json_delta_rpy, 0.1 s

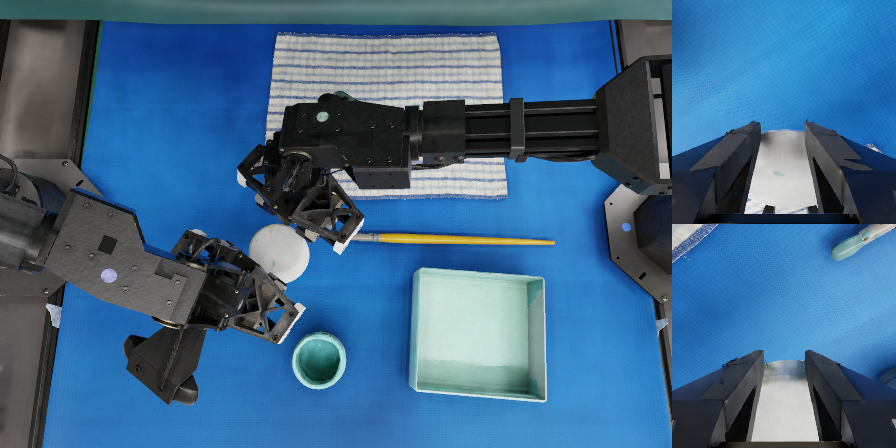R -8 72 84, -17 9 -98, -58 -82 2, 21. L -86 121 96, 12 -9 -99, 57 82 0, 23. Camera -137 12 666, 22 2 -98, 1 -100 -1

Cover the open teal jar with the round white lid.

{"right": {"position": {"x": -7.9, "y": -4.2, "z": 2.4}, "rotation": {"roll": -0.2, "pitch": 0.0, "yaw": -0.1}, "grip": 0.34}, "left": {"position": {"x": -7.7, "y": -3.6, "z": 1.5}, "rotation": {"roll": 0.2, "pitch": -0.1, "yaw": -0.1}, "grip": 0.40}}
